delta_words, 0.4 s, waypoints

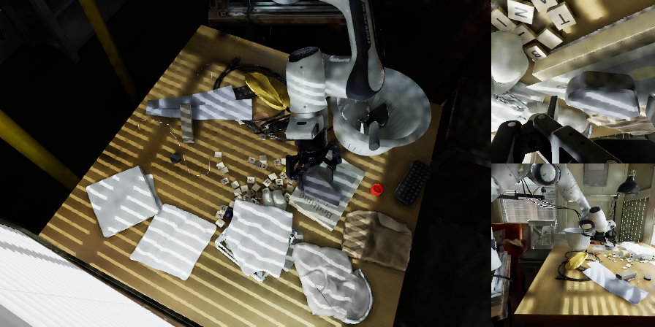R 191 780 331, 18 79 -59, 93 6 35, 88. Camera 834, 0 89 45, 100 0 0

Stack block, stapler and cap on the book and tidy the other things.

R left 30 up 50 away 20 tipaway 6 cw 2 tipleft 1
